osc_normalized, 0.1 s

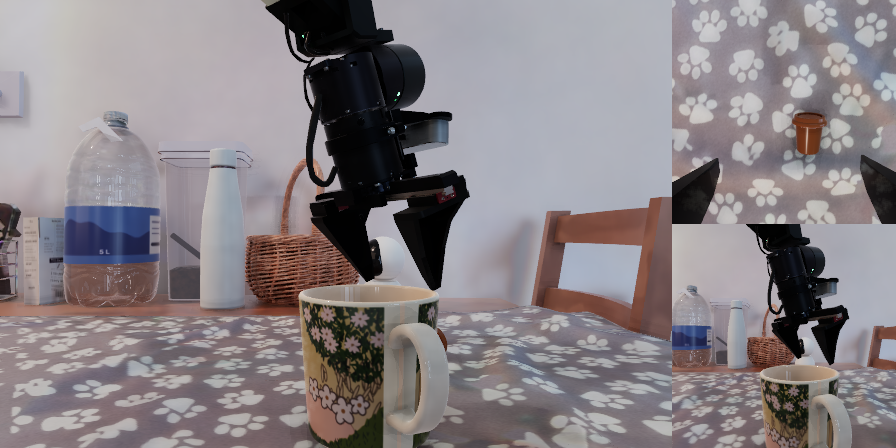R 365 389 80, 28 17 -94, 53 -85 0, 87. Camera 304 -26 117, 1 100 2, 100 -1 0

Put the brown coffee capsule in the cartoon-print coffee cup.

[0.019, -0.003, -0.004, -0.014, 0.024, -0.008, -1.00]
